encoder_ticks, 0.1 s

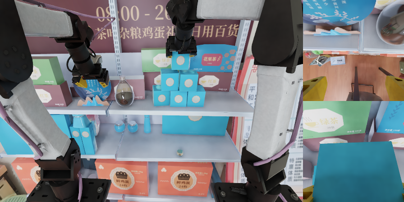R joints 29 99 101 -48 23 20, 431 -83 535, 75 -3 -66, -1 -100 3, 65. L joints 2 77 71 -58 0 0, 315 264 446, 44 2 -90, 5 -100 0, 68. Camera -246 0 670, 88 6 -47, 5 -100 -2
2378,3169,3194,1500,2305,2274,65,2075,2921,2858,1389,2043,2044,68

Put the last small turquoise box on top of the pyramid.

2377,3161,3157,1541,2302,2276,25,2029,2899,2811,1470,2032,2030,68
